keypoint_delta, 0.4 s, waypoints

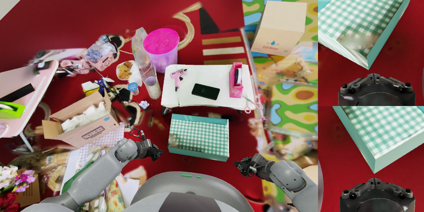R 236 931 146, -34 90 29, 67 1 74, 0. L -136 928 215, 43 89 15, 35 -1 -94, 0. Camera 1013, -15 86 49, 99 17 0

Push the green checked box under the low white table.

R451493508505499510508498508 L543494491496501513492501512
